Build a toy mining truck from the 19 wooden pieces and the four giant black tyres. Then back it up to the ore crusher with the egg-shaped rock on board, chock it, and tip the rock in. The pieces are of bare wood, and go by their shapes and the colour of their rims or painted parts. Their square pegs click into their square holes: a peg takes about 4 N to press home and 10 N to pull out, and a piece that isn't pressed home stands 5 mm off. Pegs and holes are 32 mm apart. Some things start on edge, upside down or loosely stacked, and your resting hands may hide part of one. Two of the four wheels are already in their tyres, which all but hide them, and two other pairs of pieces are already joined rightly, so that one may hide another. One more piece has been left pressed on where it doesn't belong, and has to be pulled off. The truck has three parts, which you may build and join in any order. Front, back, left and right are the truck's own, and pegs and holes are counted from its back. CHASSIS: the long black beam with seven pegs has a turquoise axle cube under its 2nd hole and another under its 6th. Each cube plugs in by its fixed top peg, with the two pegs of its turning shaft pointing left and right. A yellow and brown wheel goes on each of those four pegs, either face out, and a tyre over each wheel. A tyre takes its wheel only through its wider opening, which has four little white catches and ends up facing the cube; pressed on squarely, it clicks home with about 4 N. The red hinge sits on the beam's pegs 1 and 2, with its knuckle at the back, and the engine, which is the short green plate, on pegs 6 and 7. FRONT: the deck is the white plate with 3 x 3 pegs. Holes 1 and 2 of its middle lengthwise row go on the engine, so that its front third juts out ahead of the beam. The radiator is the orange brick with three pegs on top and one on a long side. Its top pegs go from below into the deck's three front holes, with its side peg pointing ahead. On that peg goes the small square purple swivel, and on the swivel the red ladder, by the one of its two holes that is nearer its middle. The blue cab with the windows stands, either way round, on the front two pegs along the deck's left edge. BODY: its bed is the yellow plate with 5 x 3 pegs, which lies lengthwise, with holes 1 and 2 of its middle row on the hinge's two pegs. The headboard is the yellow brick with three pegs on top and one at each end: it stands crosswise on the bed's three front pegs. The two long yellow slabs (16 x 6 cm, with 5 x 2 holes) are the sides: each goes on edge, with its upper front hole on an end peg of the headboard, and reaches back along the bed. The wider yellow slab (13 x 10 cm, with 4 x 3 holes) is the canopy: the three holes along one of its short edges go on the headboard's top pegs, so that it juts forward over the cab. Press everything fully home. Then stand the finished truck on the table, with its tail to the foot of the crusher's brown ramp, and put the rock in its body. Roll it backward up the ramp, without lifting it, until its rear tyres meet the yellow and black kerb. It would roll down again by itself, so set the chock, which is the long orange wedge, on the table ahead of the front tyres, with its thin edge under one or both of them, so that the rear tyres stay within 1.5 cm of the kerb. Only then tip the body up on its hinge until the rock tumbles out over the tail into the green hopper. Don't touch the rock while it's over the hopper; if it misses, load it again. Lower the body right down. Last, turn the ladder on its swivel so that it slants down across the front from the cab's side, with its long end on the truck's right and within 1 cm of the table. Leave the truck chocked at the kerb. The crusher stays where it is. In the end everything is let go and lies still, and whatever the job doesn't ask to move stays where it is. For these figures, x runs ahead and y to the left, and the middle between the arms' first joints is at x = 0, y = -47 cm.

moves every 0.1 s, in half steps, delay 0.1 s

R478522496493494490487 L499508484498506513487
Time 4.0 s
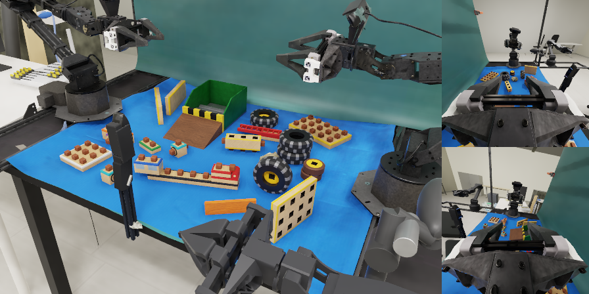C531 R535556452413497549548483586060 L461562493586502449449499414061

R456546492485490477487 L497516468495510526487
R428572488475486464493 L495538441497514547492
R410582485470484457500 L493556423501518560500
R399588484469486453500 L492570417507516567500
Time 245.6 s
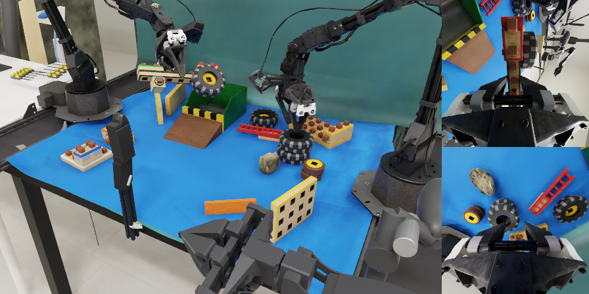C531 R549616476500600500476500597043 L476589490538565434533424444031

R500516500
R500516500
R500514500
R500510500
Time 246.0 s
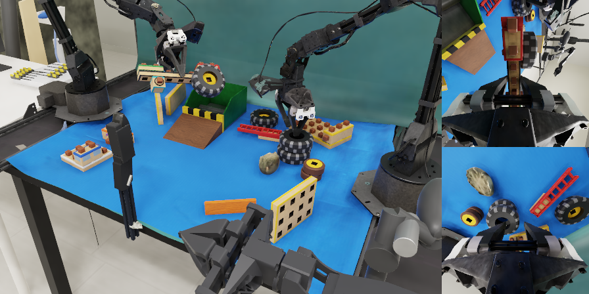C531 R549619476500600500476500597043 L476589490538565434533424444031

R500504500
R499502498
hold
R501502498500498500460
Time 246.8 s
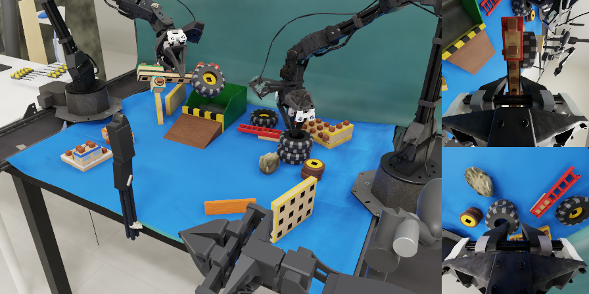C531 R549620476500600500476500597024 L476589490538565434533424444031

R500500500500498500477
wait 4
R499476498
R499450498
R516452468501484502490
R531462443504468505490
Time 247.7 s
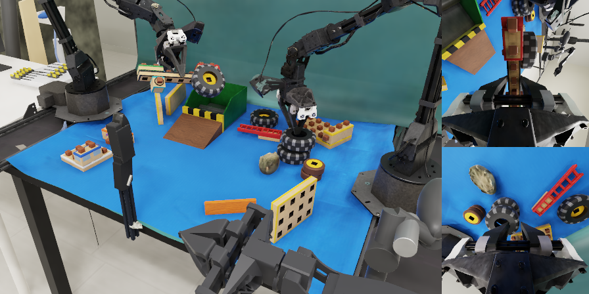C531 R550616474501600499473502596024 L476589490538565434533424444031

R546484415503458503490
R555498404502456501490
R543504422501464502490
R531504445501474502490
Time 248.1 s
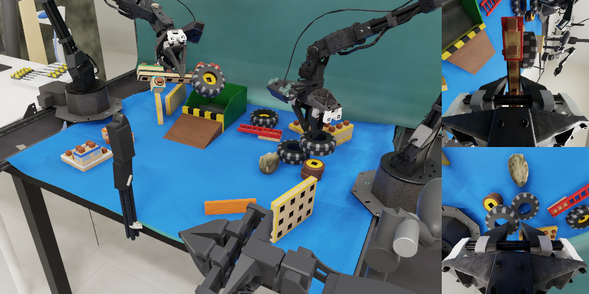C531 R560614458500600500448500585024 L476589490538565434533424444031

R516502470500488500490
R504500486
R499498496
hold
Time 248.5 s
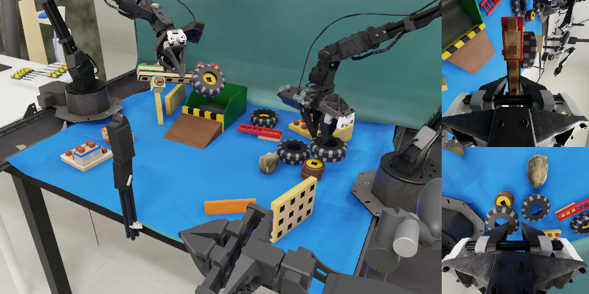C531 R562614455500600500444500583024 L476589490538565434533424444031

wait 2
R484502490
R472502483
R465504481
R469504486
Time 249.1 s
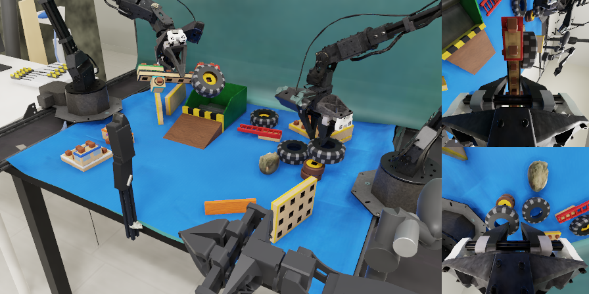C531 R559615452501600500444500583024 L476589490538565434533424444031

R470500492
R479498498
R481500499
R481502499
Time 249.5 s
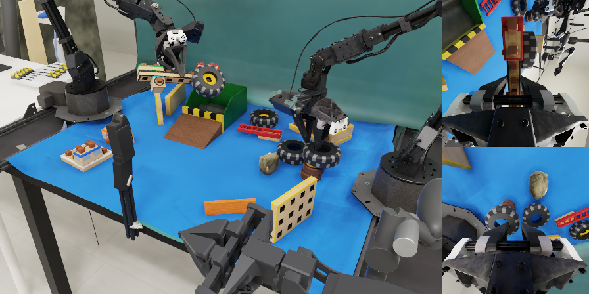C531 R556616450501600500444501583024 L476589490538565434533424444031

R479504498
R478504496
R479504500
R484500503
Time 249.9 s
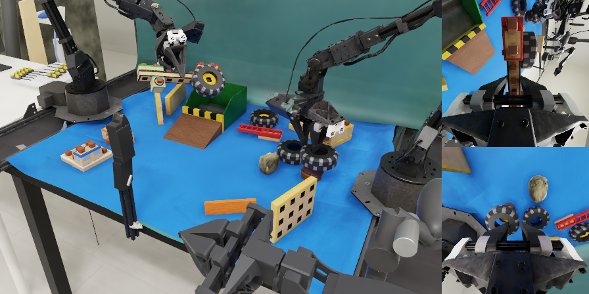C531 R554617449501600500444501583024 L476589490538565434533424444031

R487498504
R489496505
R491496505
R491496505
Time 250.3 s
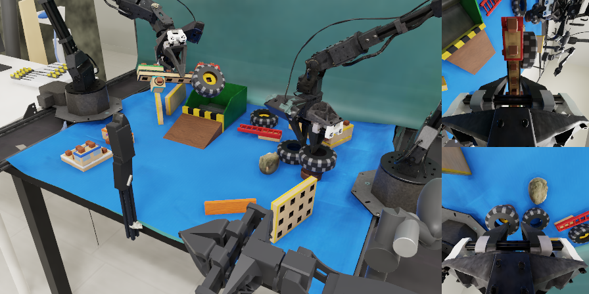C531 R554617449501600500444501583024 L476589490538565434533424444031

R491498505
R493498504
R495498504
hold
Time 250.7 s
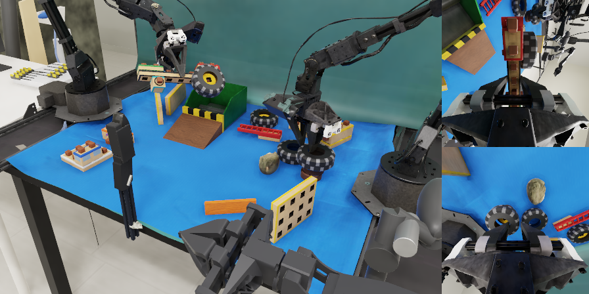C531 R553616449500600500444500583024 L476589490538565434533424444031

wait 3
R502504499
R502504501501502502490
R502506501
R504508499
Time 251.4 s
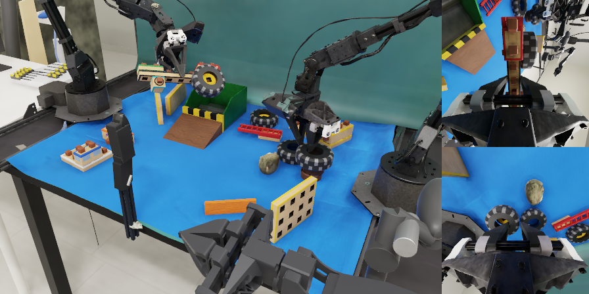C531 R552616450499600501444499583024 L476589490538565434533424444031

R508510498
R510510497
R511510495
R511510495
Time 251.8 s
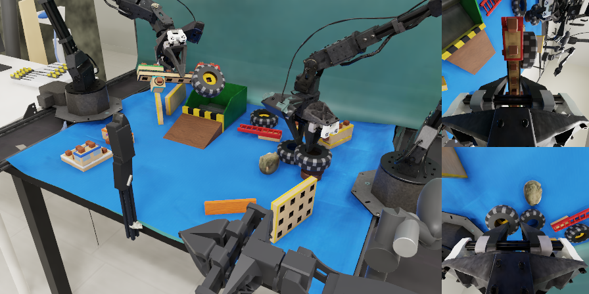C531 R551617450498600501444498583024 L476589490538565434533424444031

R511510495
R511510497
R511512497
R510514497
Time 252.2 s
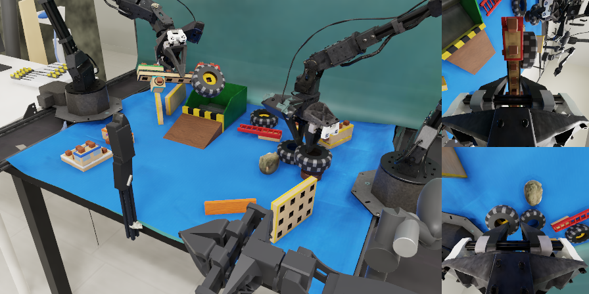C531 R551617450498600501444498583024 L476589490538565434533424444031

R511520497
R511526497
R511522497
R513524496
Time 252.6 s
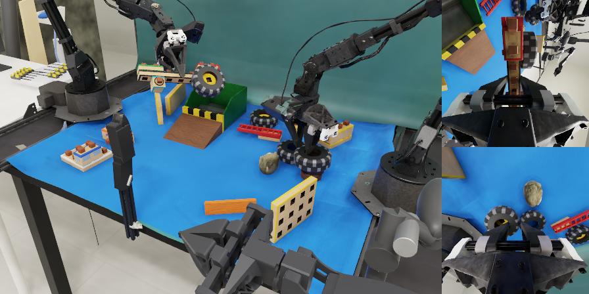C531 R551619450497600501445497583024 L476589490538565434533424444031

R515526495
R515524495
R515522493
R517520493
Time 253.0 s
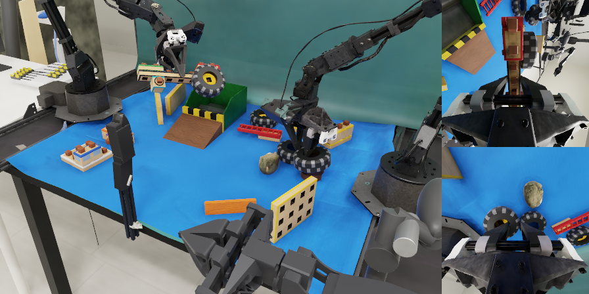C531 R551621450497600502445497583024 L476589490538565434533424444031

R517518493
R517516493498500494490
R517512493498500494490
R517510493496500495490
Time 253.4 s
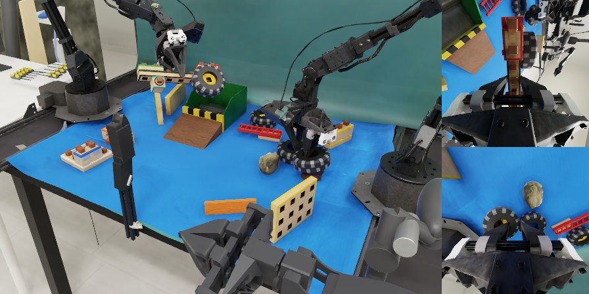C531 R551621450497600502445497583024 L476589490538565434533424444031

R515508493
R515508493
R515508493
R513508496
R513508496
R510506497
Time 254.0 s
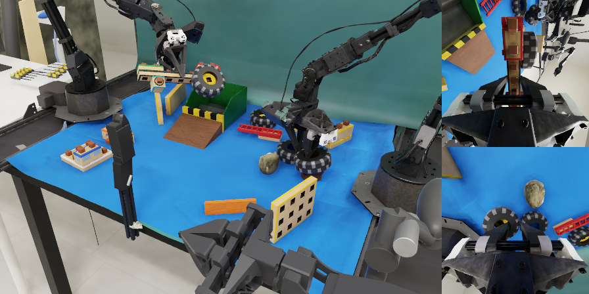C531 R552622450498600501445498583024 L476589490538565434533424444031

R507504496
R505502496
R502502499
hold
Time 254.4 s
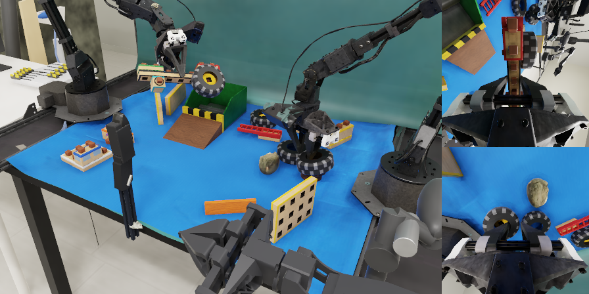C531 R553623449499600500445499584024 L476589490538565434533424444031

hold
R496470501 L506500498
R492438500501502502490 L510500493
R443410519513516517490 L520500490
R400400536524530530490 L525498486
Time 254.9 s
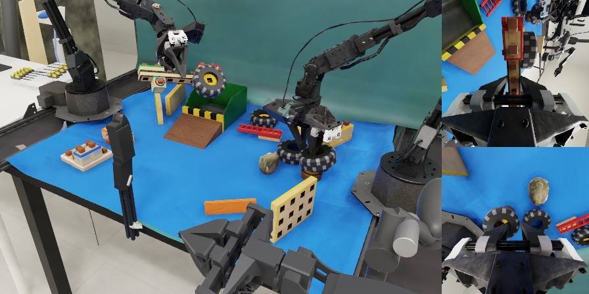C531 R549614451497600503451496587024 L478589490538565434533424444031

R373398542528536538490 L526498484
R365396545530538539490 L526498484
R362396548530538539490 L526498484
R362398548530536539490 L526496484
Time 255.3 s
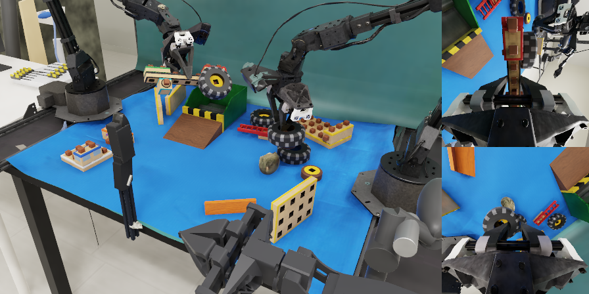C531 R531601457482596520475476594024 L482589488537565434533424444031

R362396548530536539490 L529496485
R361394546531536541490 L529496485
R363392543533536540490 L527496486
R363390543533536540490 L526496484
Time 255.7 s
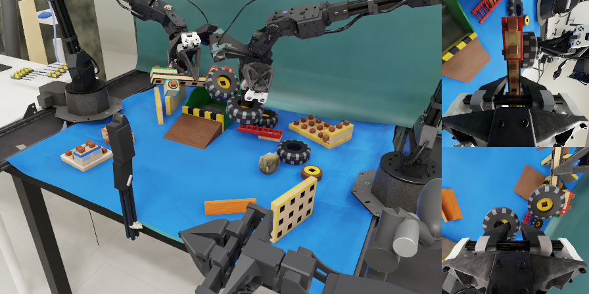C531 R506585466470585544509456590024 L487589485537565434533424444031

R389406533526528532490 L521496485
R418422525520520525490 L517496489
R452444514513510517490 L510496493
R474458504508502512490 L505496494
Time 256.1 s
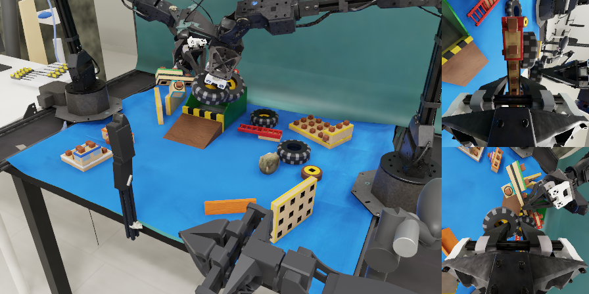C531 R495577470469577555523450583024 L489589484537565434533424444031

R483466499505500511490 L503496497
R487468500505500509490 L501496498
R487470498503500510490 L501494498
R487468498503500510490 L501494498
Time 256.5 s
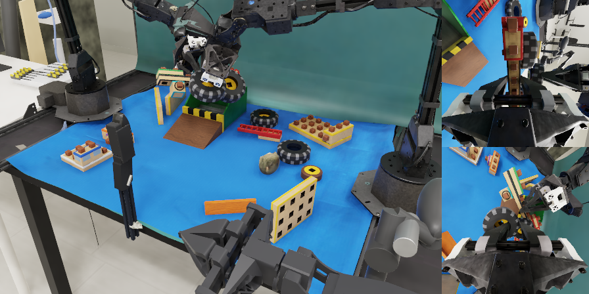C531 R494576470468576556524449583024 L489589484537565434533424444031

R491474497502498508490 L501494498
R496484499 L501496498
R498486499
R500488500
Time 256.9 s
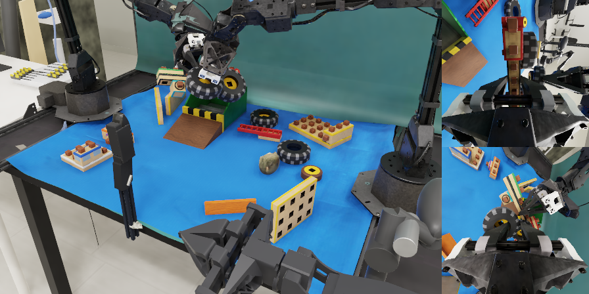C531 R493575470466575556525449583024 L490589484537565434533424444031

R500488500
R500492500
hold
hold
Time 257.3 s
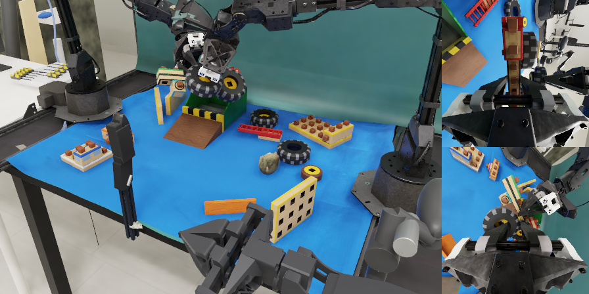C531 R492574470466575557525449582024 L489589484537565434533424444031

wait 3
R520512482493500496490
R538524461485500492490
R535570435470500482490
R522612420459500475490
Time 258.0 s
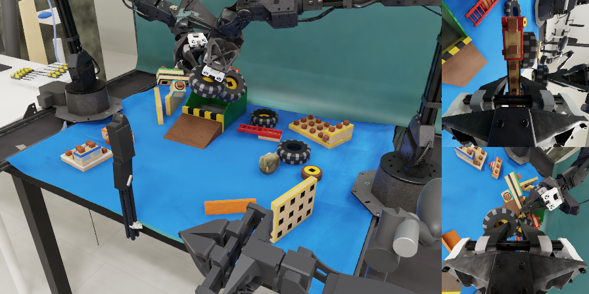C531 R496575465467580551524455586024 L490589484538565434533424444031

R502638418453498470490
R489654422450498467490
R477656430452500466490
R466650437453500470490
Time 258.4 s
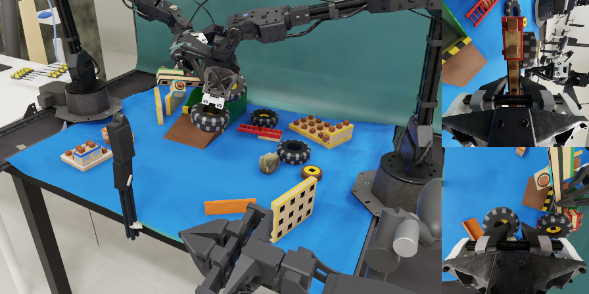C531 R495597452481595526519477596024 L490589484538565434533424444031

R450642446457500473490
R440638453459500475490
R446606474470502482490
R457576488481502487490
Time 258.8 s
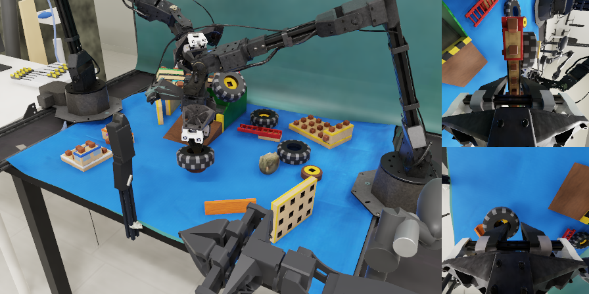C531 R483620444493600503516498599024 L490589484538565434533424444031

R479542498489500493490
R495524504494500493490
R503516503496502495490
R507514502
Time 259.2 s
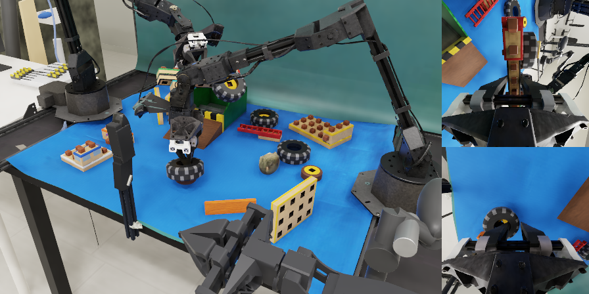C531 R480622443495600501516500599024 L490589484538565434533424444031

R507514502
R509514502
R506510500
R504506501
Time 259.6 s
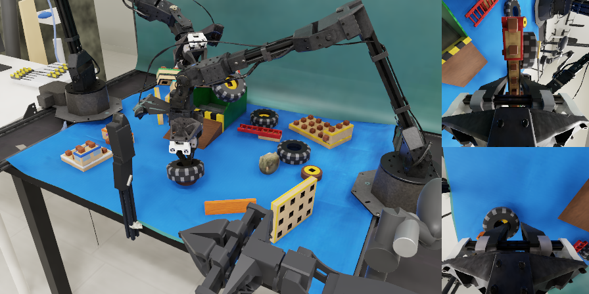C531 R481623444496600500516500599024 L490589484538565434533424444031

R504504501
hold
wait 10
R500506500
R500512500
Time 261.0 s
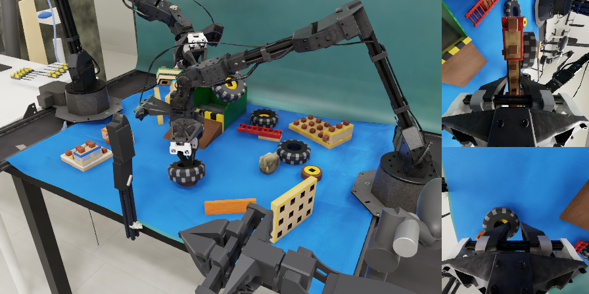C531 R482624444496600500517501599024 L490589484538565434533424444031

R500516500
R501516502
R500516500
R500518500
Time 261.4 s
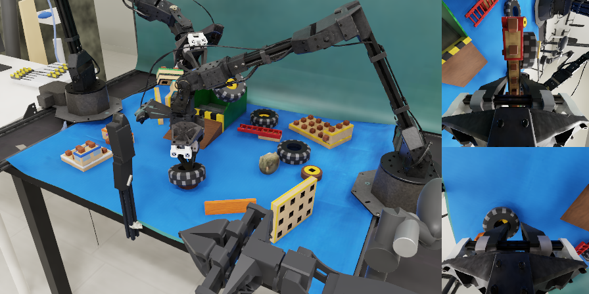C531 R482627444496600500517501599024 L490589484538565434533424444031

R499512502
R499506502
hold
hold
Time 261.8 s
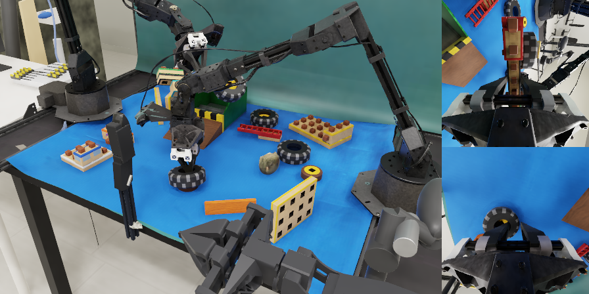C531 R482628444496600500517501599025 L490589484538565434533424444031

R500502500500498500514
R500500500500498500512
R500500500500500500509
hold
hold
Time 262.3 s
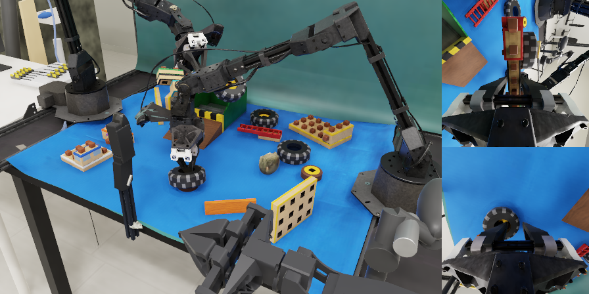C531 R482628444496600500516501599035 L490589484538565434533424444031

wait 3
R500482500
R500464500
R498446501
R494430502
R489438503502500508500
